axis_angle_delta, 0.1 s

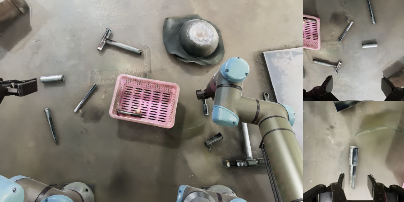R 437 -249 90, 0 0 -100, -12 99 1, 45. L 381 356 420, 49 0 -87, 0 100 0, 88. Camera 196 -7 973, 24 0 -97, 2 -100 0

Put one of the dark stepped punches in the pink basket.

right position: -0.1 -0.6 0.0; rotation: 0.00 -0.01 -1.00 1.9; gripper: 4.4
